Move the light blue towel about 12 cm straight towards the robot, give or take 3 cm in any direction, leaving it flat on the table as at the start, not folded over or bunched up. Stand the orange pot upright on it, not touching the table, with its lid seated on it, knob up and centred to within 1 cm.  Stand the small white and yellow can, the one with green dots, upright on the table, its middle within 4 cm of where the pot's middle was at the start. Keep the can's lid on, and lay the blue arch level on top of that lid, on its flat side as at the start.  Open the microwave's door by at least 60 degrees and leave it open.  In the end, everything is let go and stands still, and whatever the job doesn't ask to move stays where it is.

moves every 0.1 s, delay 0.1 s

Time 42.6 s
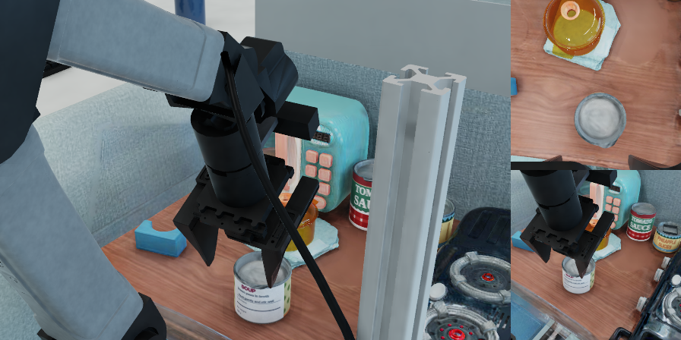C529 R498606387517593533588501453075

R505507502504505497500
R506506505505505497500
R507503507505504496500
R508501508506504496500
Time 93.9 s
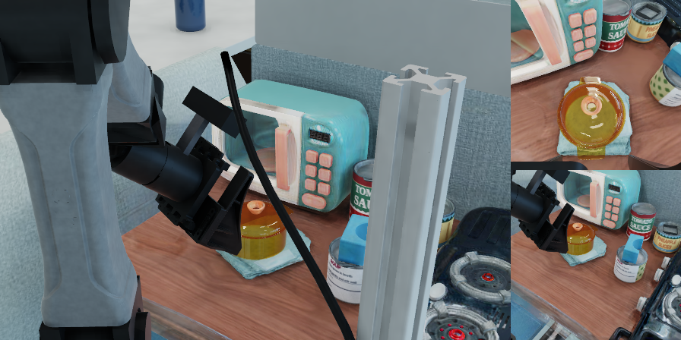C529 R492615418563566541555498417074

R500503505
R500501503
R500500502
R500500501
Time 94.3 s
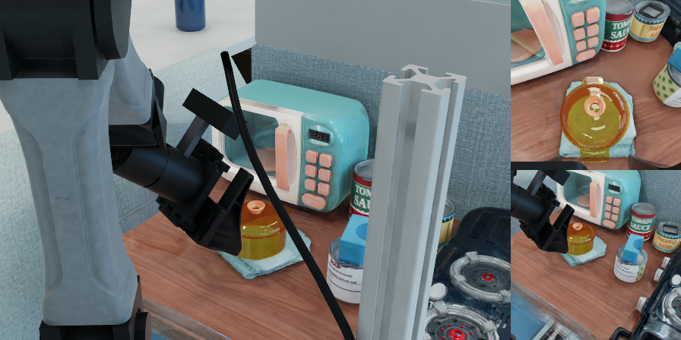C529 R492616419563565541555499417074

hold
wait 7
R503503501
R507505504
R510508507
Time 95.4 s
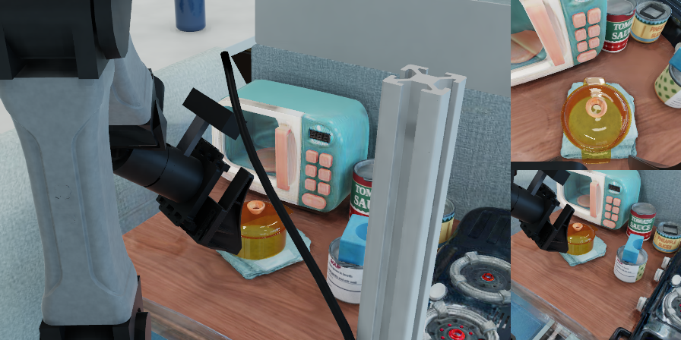C529 R492616419563565541555499417074

R511508510
R507507510
R503506509503500500500
R501506508503500500500
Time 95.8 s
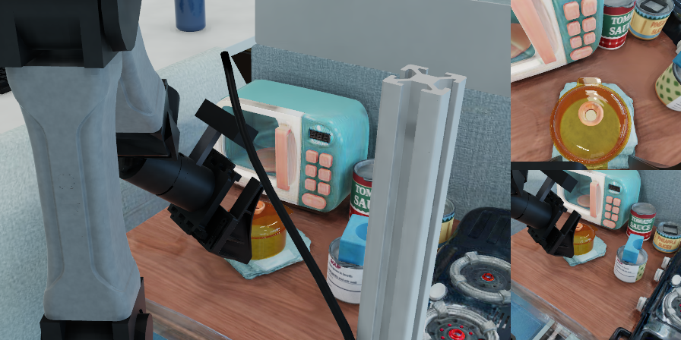C529 R495620420563566539555497416074

R500507505
R500508503
R500509502
R500509500
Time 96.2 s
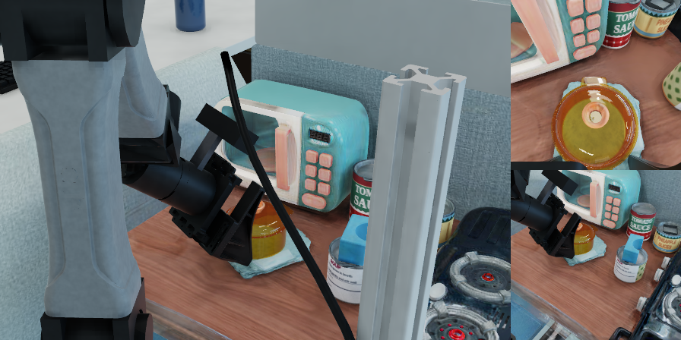C529 R495622422563566541555499416074

R500511497
R497510488
R494510479498500501500
R490510468497499502500
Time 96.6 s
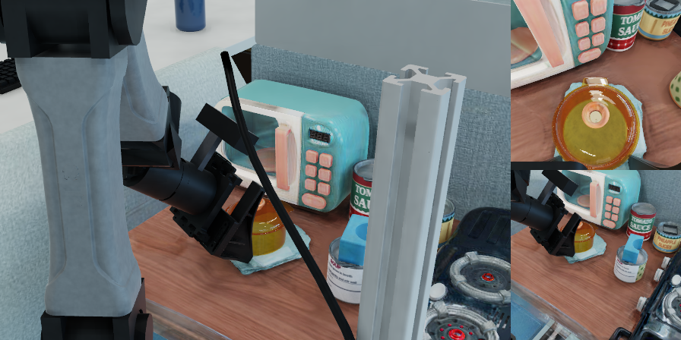C529 R495622424564564543555501417074

R487510459495499502500
R483511453494499503500
R481511453493499503500
R482512451493500504500
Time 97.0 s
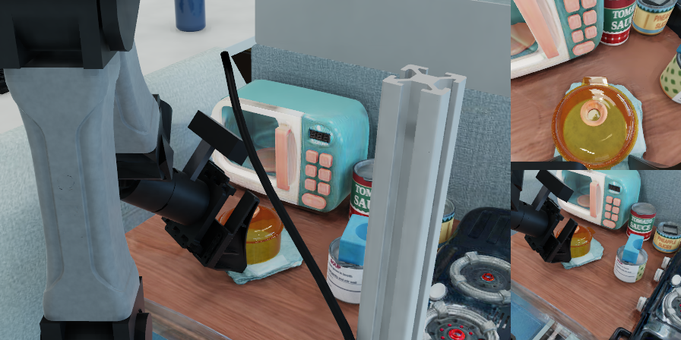C529 R493622418562564545557503418074

R484512450492500503500
R488513456492501503500
R490513459491501502500
R492513461492501502500
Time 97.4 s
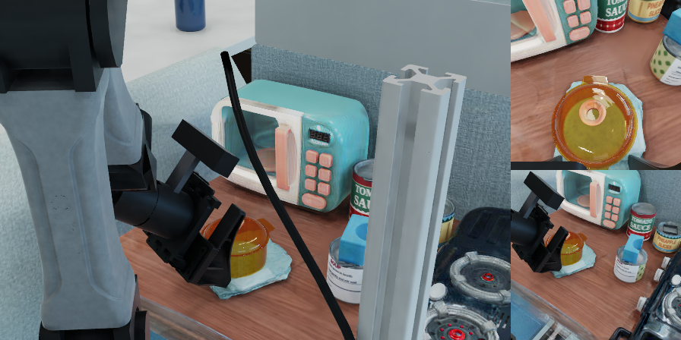C529 R488622411560565547558505419074

R492513460492501501500
R493513461491501501500
R496513465491501501500
R497513465491502501500
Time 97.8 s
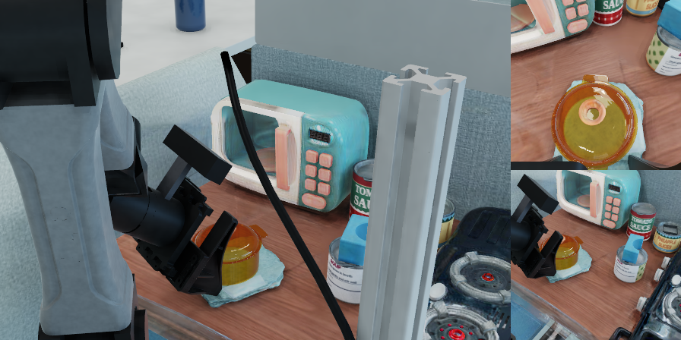C529 R485622407558566547559505419074

R497513465492502500500
R496513464492501500500
R497513464492501500500
R499513467492501500500
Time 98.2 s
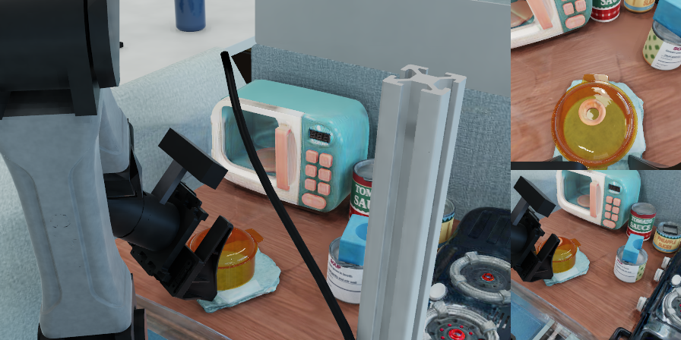C529 R484622405558567547559505420074

R500513470491501500500
R501513472491502500500
R501513472491501500500
R501512473492501500500
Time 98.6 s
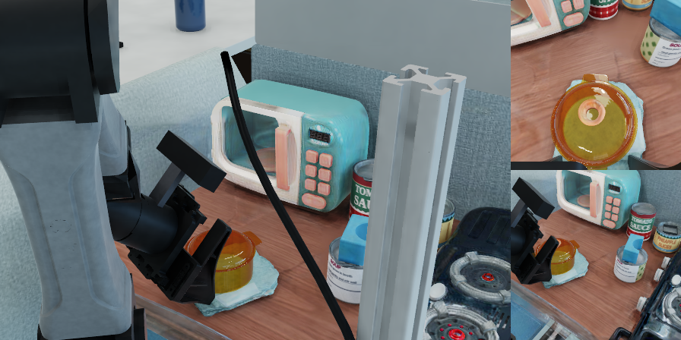C529 R484622403557567547559506419074

R501512473492501499500
R501512475492501499500
R501512478491501499500
R502511481492501500500
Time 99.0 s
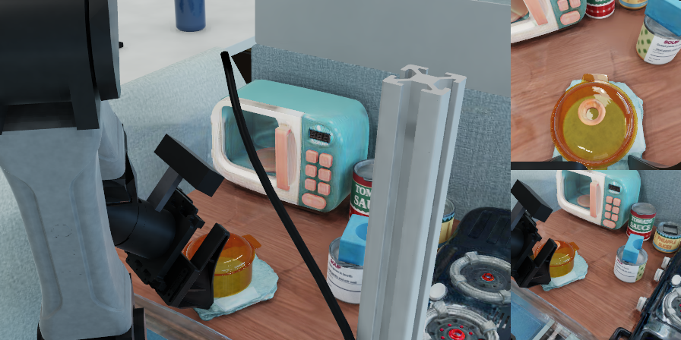C529 R483622401558567546559505419074

R501511482492500500500
R501511483492500500500
R501510483492500500500
R501510483492500500500
R501510483492500500500
R501510484493500501500
R501510484493500501500
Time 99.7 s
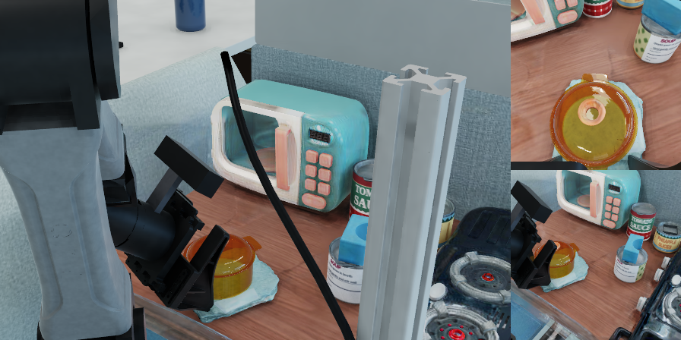C529 R484622401559567545558505419074

R501510484493500500500
R501510484493500500500
R501510484493500501500
R501510484493500501500
R501510484493499500500
R501510484493499500500
R501510484493499500500
R501510484492499500500
R501510484493500500500
R501510484493499501500
R501510484492499500500
R501510484492499500500
R501510484492500500500
R501510485492499501500
R501510485492499500500
R501510485493499500500
R501510485493500500500
R501510485493499500500
R501510485493499501500
R500507488493500500500
R500503491494500499500
R500499494494501498500
R499494499495501498500
R499487500496501498500
R499480502
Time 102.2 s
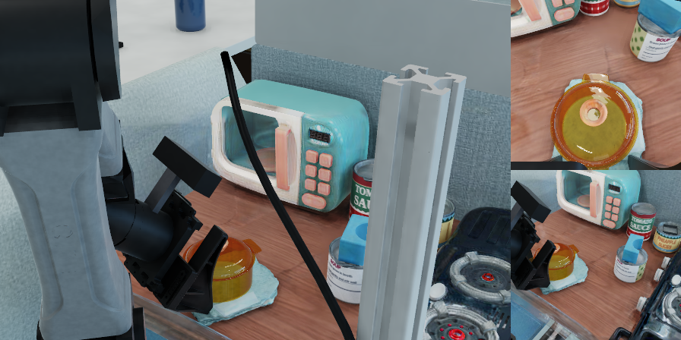C529 R483622399559568542557501418074

R500465504
R500451508
R504444522506497498500
R508445532506494498500
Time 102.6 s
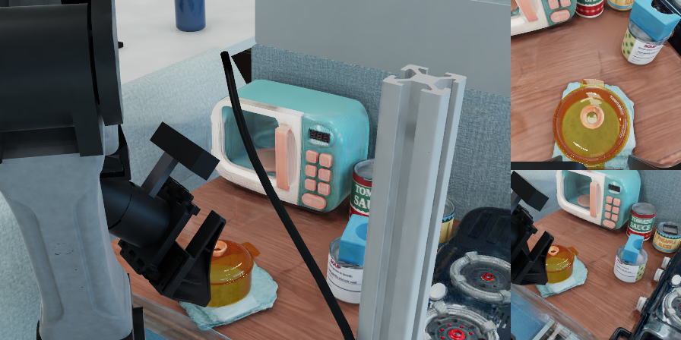C529 R483615397560570539557497418074

R516457538505490496500
R520466543504487496500
R521469550505484495500
R513471549508486496500
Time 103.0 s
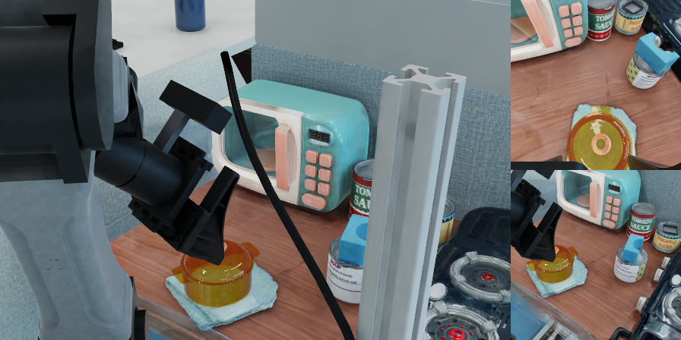C529 R488607403558569542562496421074

R513468557511484496495
R515466560512484496495
R521463565512483496490
R517464558513486496490
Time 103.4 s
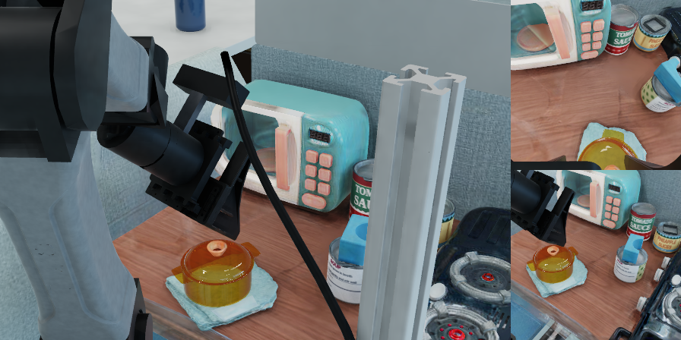C529 R492605411553570548570495429066

R517465559514485496490
R519467559513485495491
R524469561512485495490
R521468555513488495500
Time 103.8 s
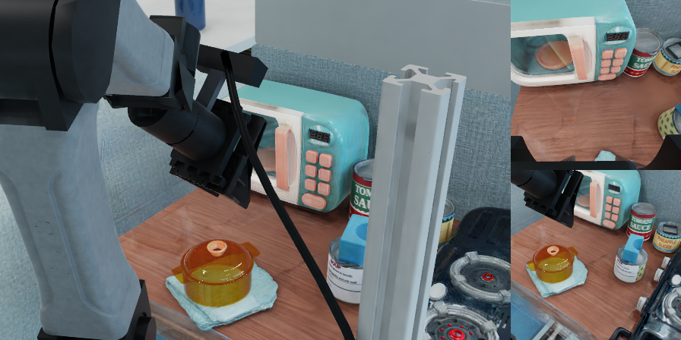C529 R496602422547568556578497438044

R519472551513490494500
R517477546512492494500
R518482542511494495500
R519481539511495495500
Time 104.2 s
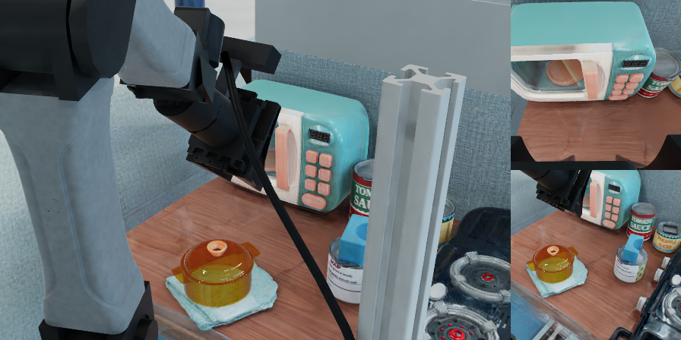C529 R500602431543567561583498444046

R519478536511496495500
R518476536512496494500
R516475532512497494500
R515477530511498495500
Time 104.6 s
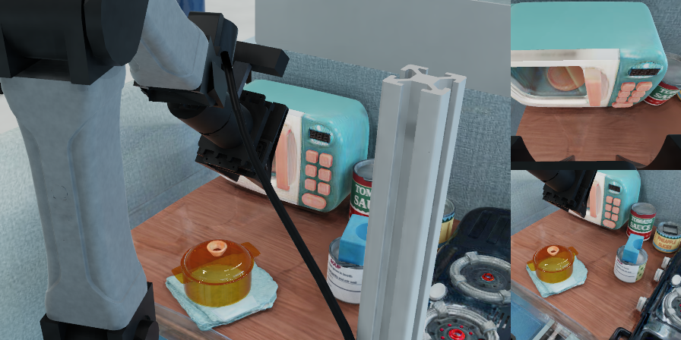C529 R502604434541567562584499446046

R516478529510499495500
R517480530510499495500
R517480529510499495500
R516478527510499495500
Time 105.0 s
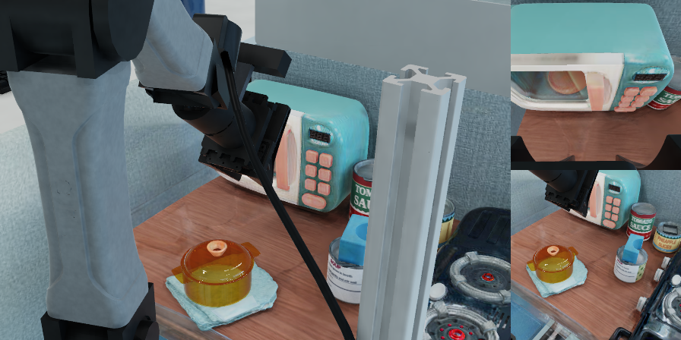C529 R502605436540567563585499447046

R515476526510499494500
R514475525511499494500
R514475525511499494500
R514476524510500495500
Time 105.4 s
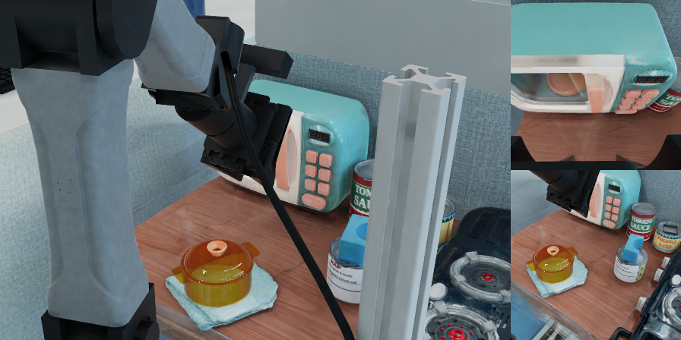C529 R503605437540566563585499447046

R513477522509500495500
R512479520509500495500
R508484514507500496500
R505492507504500498500
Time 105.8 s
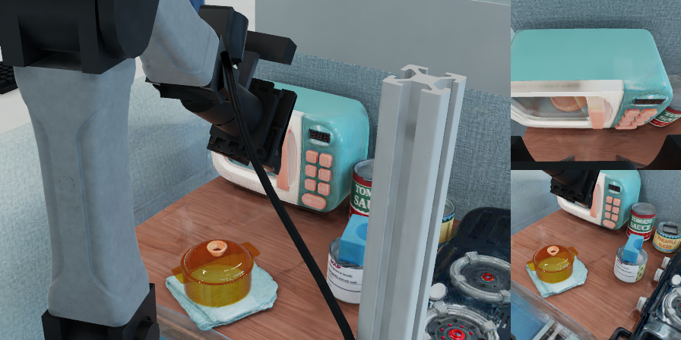C529 R505601442542561567585500447046

R502497502
hold
hold
hold
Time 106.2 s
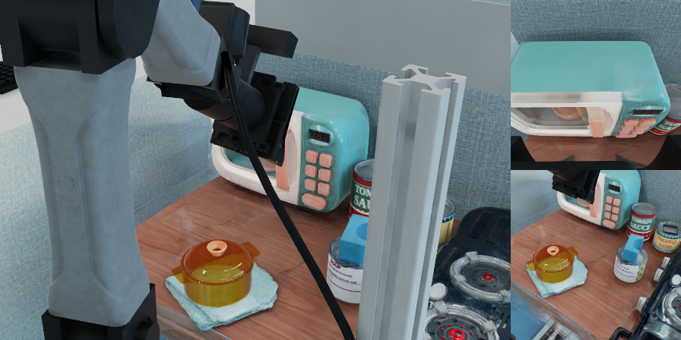C529 R506599443543559569585500447046

R501504503
R502508507
R504514512499499500500
R507518515
R509516516
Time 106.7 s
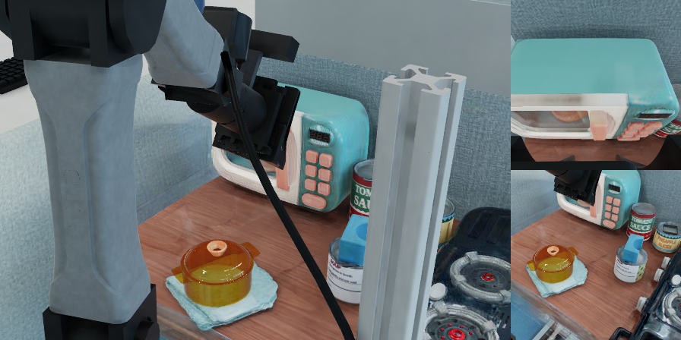C529 R507603445543559568585499447046

R510512516
R509506514
R508502513
R506500508
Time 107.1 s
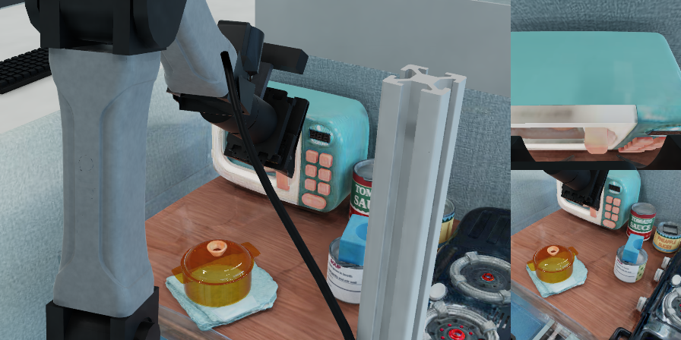C529 R511607449543560567585499447046

R503500504502500501500
R501501501
hold
R499502500500499501495
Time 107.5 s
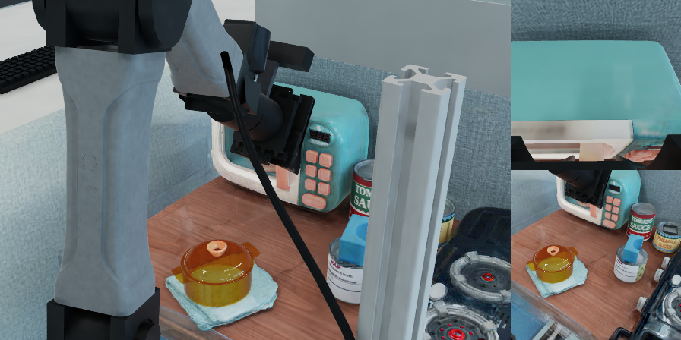C529 R513607451544559568585499447046

R499503499500499501495
R499502499500499501490
R499502499500500501490
R499502499499500500490
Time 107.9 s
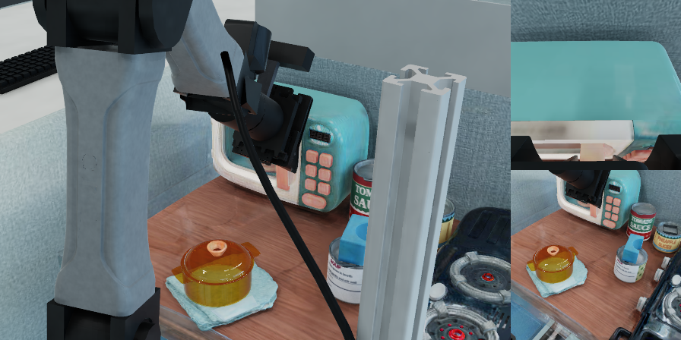C529 R513607451543558569585500447032

R498503499499500500490
R499502499499500500490
R499502499499500500490
R498503498500501501491
